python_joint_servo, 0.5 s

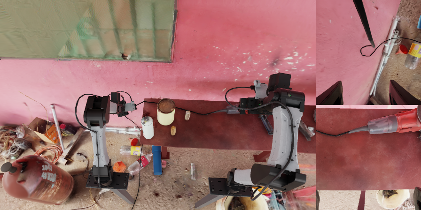R joints -12 77 99 -85 -6 -12, 274 -347 301, 46 2 -89, 3 -100 -1, 98. L joints 3 130 67 7 10 76, 488 307 -72, 56 -15 -81, -81 -29 -51, 49. Camera -184 38 959, 57 4 -82, 5 -100 -1
right.servo_j([-0.206, 1.347, 1.720, -1.479, -0.113, -0.206])
right.gripper.move(0.098)
left.servo_j([0.059, 2.265, 1.162, 0.127, 0.182, 1.326])
left.gripper.move(0.049)

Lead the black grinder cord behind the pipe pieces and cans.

left.servo_j([0.138, 1.918, 1.011, -0.040, 0.233, 1.400])
